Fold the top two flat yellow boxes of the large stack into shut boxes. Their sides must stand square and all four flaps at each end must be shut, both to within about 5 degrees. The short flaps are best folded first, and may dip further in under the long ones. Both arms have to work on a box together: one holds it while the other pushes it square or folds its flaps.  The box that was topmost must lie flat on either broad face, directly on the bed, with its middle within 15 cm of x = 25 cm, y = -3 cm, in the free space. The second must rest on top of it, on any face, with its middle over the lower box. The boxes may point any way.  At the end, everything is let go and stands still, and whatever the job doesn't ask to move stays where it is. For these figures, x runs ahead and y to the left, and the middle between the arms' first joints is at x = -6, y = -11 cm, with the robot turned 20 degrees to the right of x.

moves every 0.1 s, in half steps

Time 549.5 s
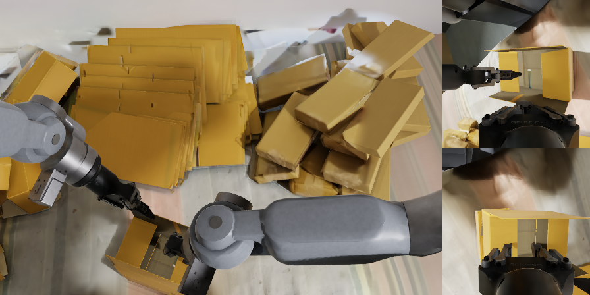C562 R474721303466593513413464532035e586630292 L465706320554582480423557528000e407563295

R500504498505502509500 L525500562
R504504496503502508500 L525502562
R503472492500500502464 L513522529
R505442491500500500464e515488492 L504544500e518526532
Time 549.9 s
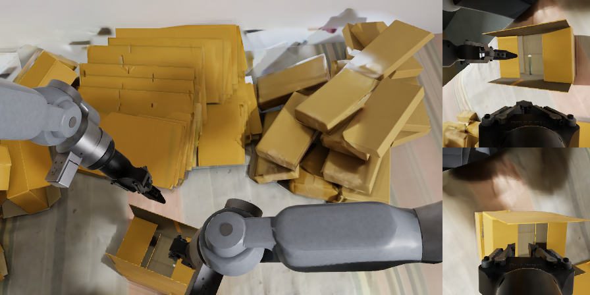C562 R475720302463592514414461533023e590630290 L469708328554582480423557529000e411566299

R500440498502498502476e513490492 L499542490e515524528
R481452488 L491518475
R463452478 L485502461
R450444469 L482498450
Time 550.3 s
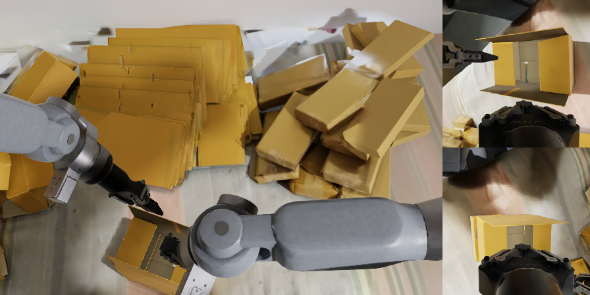C562 R472709300463592514414460533000e588628291 L468713324554582480423557529000e411567301

R463460480 L488498463
R466478466 L490512465
R466490448e460516517 L489526461
R463492440e458522517 L489528457
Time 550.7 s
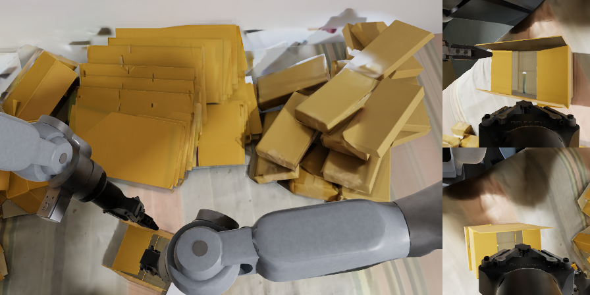C562 R464703292463592515414460532000e581628294 L465716315554582481423557529000e408568300

R480524464 L494530468
R498554486 L497534478
R518550520 L498526486e485524512
R526528551 L499514494e487516506
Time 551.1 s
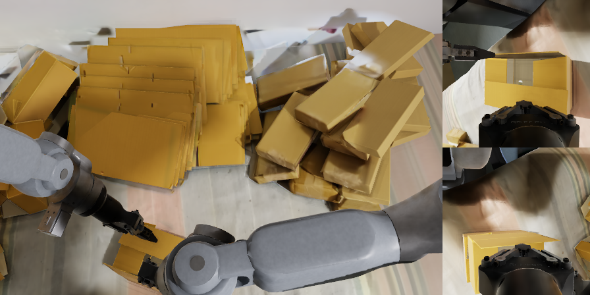C562 R464710291461591514414459530000e580633294 L464722311554582480423557528000e406571302

R525518558e528520485 L500506498
R523530540e520530486 L498506502
R515532524 L498506502
R515534522 L498508502
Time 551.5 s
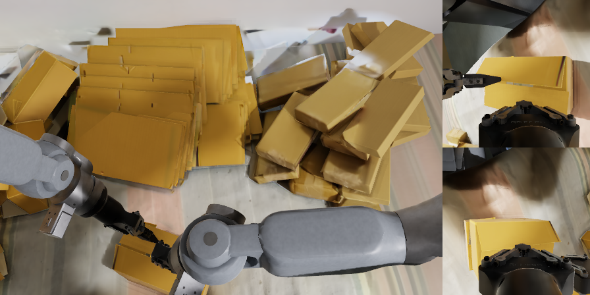C562 R467714299462591515414459531000e585636291 L465722311554582480423558528000e406572303

R510524517 L496506500
R507522511 L496506498
R505522506 L496504496
R506522503e505526491 L496504496
